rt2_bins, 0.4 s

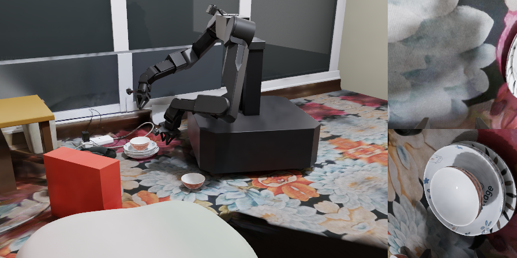R 582 -207 240, 26 53 -80, -34 -73 -59, 27. L 461 133 155, 23 -30 -93, 56 -73 38, 29. Base. Camera 574 1969 890, -13 -93 -34, -99 14 0

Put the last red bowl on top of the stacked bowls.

0 128 128 128 128 128 128 183 89 199 129 127 127 114 167 128 128 128
